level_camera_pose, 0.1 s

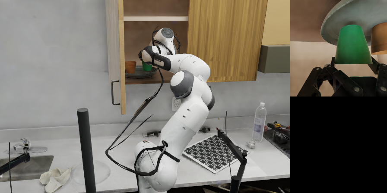R 12 288 1627, -30 53 79, -94 -3 -34, 77. Camera 907, 0 32 95, 100 0 0
R503572657470553579406497466077

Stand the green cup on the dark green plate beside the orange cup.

R501574662475552582404501470037
